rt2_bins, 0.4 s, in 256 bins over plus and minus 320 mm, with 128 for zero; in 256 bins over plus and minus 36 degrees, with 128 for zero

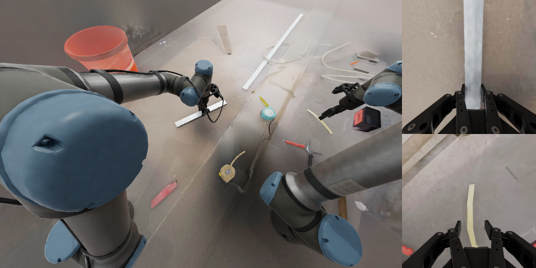R 527 -743 22, 0 0 -100, 32 -95 0, 58. L 569 6 1, -1 1 -100, -86 -51 0, 37. Camera 123 1 620, 43 1 -90, 1 -100 -1

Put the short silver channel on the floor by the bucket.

0 128 128 128 128 128 128 86 128 128 132 128 128 128 255
